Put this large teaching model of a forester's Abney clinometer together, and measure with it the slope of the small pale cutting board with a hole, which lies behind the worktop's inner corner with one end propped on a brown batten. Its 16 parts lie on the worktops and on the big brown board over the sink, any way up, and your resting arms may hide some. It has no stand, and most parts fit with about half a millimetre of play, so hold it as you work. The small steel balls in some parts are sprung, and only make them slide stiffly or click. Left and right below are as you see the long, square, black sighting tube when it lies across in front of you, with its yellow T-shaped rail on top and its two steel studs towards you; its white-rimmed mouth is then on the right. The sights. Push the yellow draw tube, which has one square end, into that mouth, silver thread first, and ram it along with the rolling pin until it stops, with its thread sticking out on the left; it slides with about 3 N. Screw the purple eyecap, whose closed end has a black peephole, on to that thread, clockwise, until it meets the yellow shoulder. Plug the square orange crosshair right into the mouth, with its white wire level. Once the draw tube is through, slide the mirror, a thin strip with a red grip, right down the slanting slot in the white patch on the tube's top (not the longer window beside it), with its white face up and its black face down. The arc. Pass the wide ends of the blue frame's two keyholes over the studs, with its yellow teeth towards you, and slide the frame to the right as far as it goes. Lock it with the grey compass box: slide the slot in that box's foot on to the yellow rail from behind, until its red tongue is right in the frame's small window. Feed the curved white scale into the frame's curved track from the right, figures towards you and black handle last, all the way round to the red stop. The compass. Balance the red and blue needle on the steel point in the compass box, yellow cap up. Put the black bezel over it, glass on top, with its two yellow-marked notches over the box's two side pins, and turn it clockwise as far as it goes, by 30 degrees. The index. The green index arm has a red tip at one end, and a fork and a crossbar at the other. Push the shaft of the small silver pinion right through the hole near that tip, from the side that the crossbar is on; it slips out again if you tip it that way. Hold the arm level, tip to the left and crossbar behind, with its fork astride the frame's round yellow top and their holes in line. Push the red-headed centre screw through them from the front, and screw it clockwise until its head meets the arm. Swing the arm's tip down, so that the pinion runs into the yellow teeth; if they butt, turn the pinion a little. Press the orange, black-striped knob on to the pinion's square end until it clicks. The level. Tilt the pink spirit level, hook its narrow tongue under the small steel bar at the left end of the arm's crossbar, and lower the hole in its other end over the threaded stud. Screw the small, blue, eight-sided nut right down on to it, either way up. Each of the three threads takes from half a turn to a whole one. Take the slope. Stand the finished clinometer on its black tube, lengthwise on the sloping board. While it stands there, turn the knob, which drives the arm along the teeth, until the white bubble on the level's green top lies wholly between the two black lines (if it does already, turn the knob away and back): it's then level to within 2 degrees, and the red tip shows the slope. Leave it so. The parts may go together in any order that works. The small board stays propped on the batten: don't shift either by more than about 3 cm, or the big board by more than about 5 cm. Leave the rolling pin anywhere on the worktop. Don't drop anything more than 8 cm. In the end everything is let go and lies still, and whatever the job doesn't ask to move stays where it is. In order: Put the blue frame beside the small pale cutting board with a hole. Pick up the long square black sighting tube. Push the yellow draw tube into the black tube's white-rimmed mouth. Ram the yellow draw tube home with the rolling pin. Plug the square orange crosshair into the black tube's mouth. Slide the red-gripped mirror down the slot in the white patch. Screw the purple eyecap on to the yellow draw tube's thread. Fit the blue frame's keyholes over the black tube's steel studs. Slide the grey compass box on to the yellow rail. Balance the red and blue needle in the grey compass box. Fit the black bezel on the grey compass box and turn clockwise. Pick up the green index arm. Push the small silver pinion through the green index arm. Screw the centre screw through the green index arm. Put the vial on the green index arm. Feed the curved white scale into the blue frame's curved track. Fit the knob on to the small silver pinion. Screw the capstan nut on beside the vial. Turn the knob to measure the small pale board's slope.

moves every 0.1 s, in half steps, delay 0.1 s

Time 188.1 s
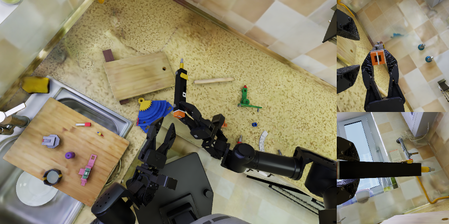C576 R528651289427469561454589491032e648633221 L520656274539509592576554463049e436627156

R496506488503492495490 L470516511493504507500
R497506491503494495490 L476510510495504507500
R497506491503494495490 L474510509495504507500
R495506489503492495490 L472510510493504507500
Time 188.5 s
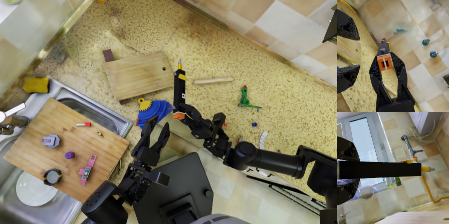C576 R528652287423470556458590491032e650632222 L515660275542516589571556457049e433623155

R496508488503492495490 L468510512492504509500
R496508488503492495490 L468510512493506510500
R496508488503492495490 L466512511494506508500
R495508489505492493490 L466512511493504507500e495490494
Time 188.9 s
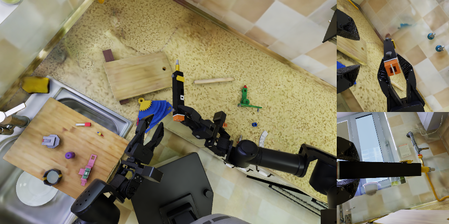C576 R527653285419471551462592491032e650630224 L510662277545523586566557450049e431620155

R496506492503494495490 L474508509494502505500
R497506491502494497490 L475508507495502507500
R498506489503494495490 L474512506493504507500
R498508489503492495490 L467512509492504509500
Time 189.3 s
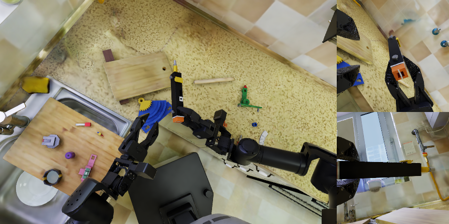C576 R527654284416473547466594493032e651629225 L506665277547529583562557445049e430618155

R496508488503492495490 L466510511492504509500
R496508488503492495490 L464510509492506509500
R496508488503492495490 L464510509493506507500
R497506493502494497490 L474504509497502505500
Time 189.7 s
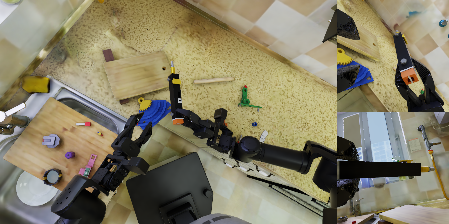C576 R526655282413474543468595493032e651628226 L501667278549536580556557440049e428615155

R497506493503496495490 L477504506495502507500
R498508489503494495490 L475508505493504507500
R499508487502492494490 L465508508492504509500
R498508489502492494490 L465508508492504509500
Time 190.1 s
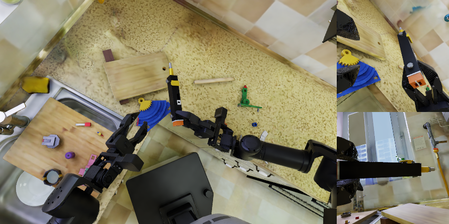C576 R526656280410477538473596494032e652627227 L496670278550543576551556435049e427613156

R497508491503492495490 L465506508492504509500
R496508488503492495490 L465508508493504507500
R498510489505492493490 L465508508493504507500
R498510489505492493490 L467508506492504509500
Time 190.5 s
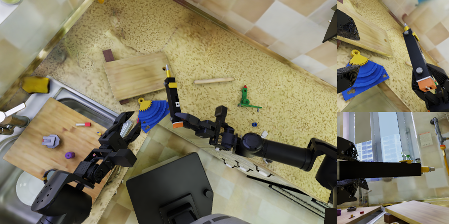C576 R525658278408479533476597495032e652625228 L491671279550549571546555430049e427611157

R498510489503492495490 L467504506492504509500
R498510489503492495490 L464504507492504509500
R498510489503492495490 L464506507490504510500
R498508492503494495490 L468506507492502509500
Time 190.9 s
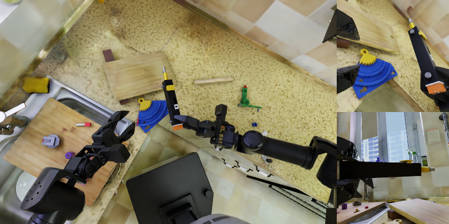C576 R525659276405481527480598497032e652624229 L485673279550557566540552425049e426610158

R498508492503494495490 L469504506493504507500
R498510489503492495490 L472506502492504509500
R498510489503492495490 L469506503492504509500
R498510489503492495490 L472506502490504508500
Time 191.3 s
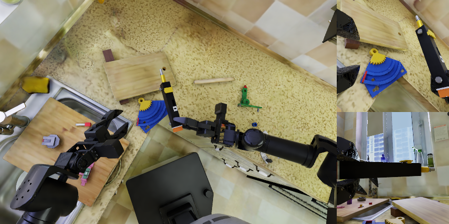C576 R525661275404484522483599499032e652624230 L479675279548564560535549420049e426608159

R498510489505492493490 L469506506490504508500
R498508492502494494490 L477502506493504507500e505506511
R500508493501494496490 L476502503493504507500e503506509
R498508489503492495490 L474502502490504508500
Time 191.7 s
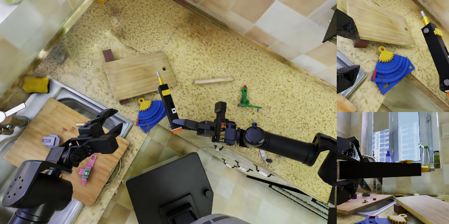C576 R524662273402487516487599501032e652623231 L474676278546570554529546416049e426608162

R499510487505492493490 L469504503489502509500
R498508489503492495490 L469502506492502509500
R500510490503492495490 L472506502489504509500
R498506492502496497490 L479502502493504507500
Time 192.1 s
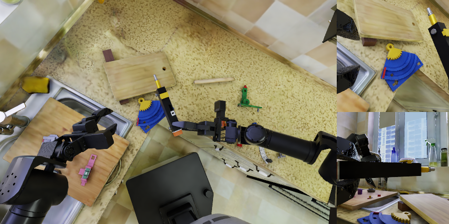C576 R524664271401491510491600504032e652622232 L468678278543577547524541412049e426608164

R498506492502494497490 L481500504494502505500
R498508489503492495490 L477504499490504508500
R498510489505492493490 L471502500489504509500
R498508489503492495490 L470500501489504509500
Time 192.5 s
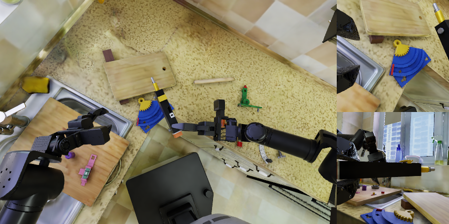C576 R524666269400494505495600506032e652621233 L463679277540582541520536409049e426607167

R499510487503492495490 L471502500489504509500
R500510490503492495490 L473502501489504509500
R498508489502492494490 L474502499489504509500
R498508489503492492490 L471502500489504512500
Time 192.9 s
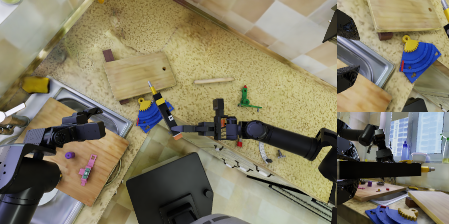C576 R524668266400498499498600509032e651620234 L457680276535588532515529405049e427606171

R496508488505492493490 L471500500489504512500
R498506489503492495490 L478500500490502508500
R498508489502492497490 L477500499489502509500
R498508489503492495490 L473500496488504511500
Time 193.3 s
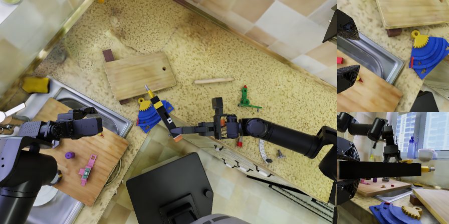C576 R524669264400503493502599512032e651619236 L451680275529593524510522403049e427604174

R496508488503492495490 L474498499489502509500
R495506489503492495490 L477500499492502509500
R497506491502494497490 L480500498492502509500
R497504493 L488500499494502505500
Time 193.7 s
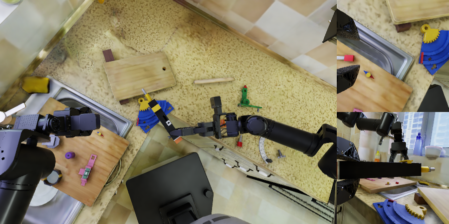C576 R524671263401507488505599516032e650619237 L446681274523596517507515401049e428603178

R498504492501496498490 L490498500494502505500
R497504491502494497490 L487498498493502507500
R496502492502496497490 L486498500494502505500
R496502492501496498490 L488498499494502505500e506506512
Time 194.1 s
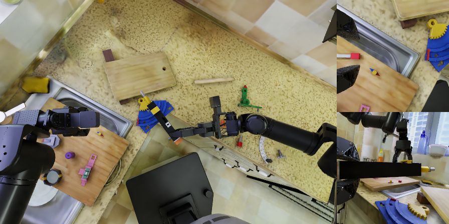C576 R524672261402510485507598518032e650619238 L443681273519598512505511401049e429603180

R497502491499496497490 L488500499494502505500e508506510
R497502493499496497490 L494498501496500502500
R496502495 L493498500496500502500
R496502495500498500490 L492498502495500504500
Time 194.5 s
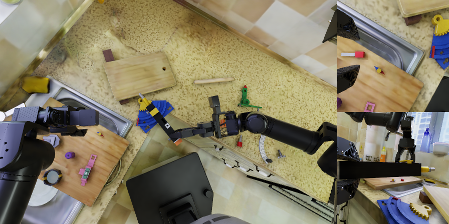C576 R524673260402512483509598519032e649618238 L441681273515599508504507400049e430603182

R497502493500496500490 L493498500
R497500493 L494498501498502503500
R498500496 L494498498
R496500495500498500490 L496498499496500502500
